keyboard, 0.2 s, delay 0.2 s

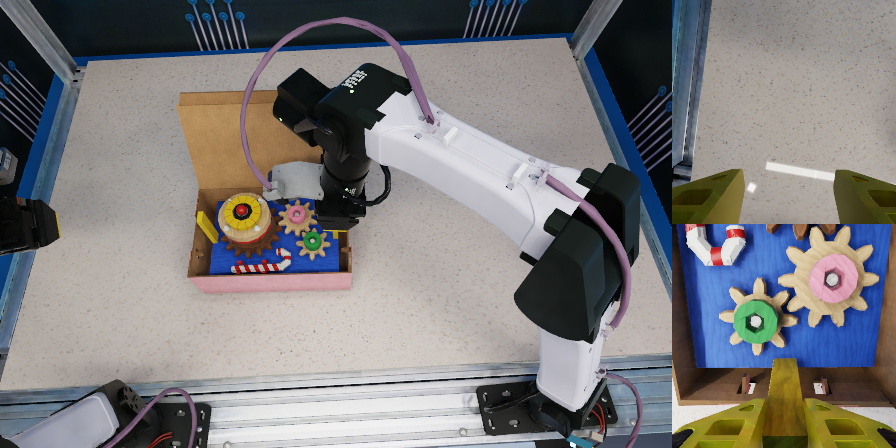R -11 560 279, -14 99 -2, -2 2 100, 18. L -422 505 224, -8 94 33, 97 0 23, 44. Camera 696, -1 91 42, 100 1 0

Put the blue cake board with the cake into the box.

R> f7 x18
